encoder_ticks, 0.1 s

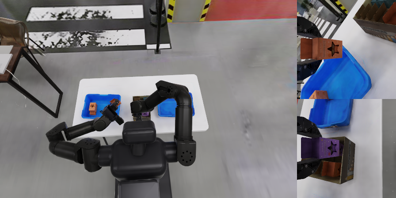R joints -121 -5 137 -118 3 18 56, 398 -37 182, 36 -20 -91, 0 98 -21, 50. L joints -45 63 -77 -129 -73 25 -63, 476 201 186, 73 1 -68, -41 81 -42, 50. Camera -140 -38 1397, 46 -3 -89, -5 -100 1
672,1995,3602,701,2086,2258,2689,50,1535,2769,1173,579,1217,2334,1328,50

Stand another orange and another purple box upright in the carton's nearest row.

738,1967,3585,715,2148,2263,2730,45,1534,2769,1173,579,1217,2334,1328,45
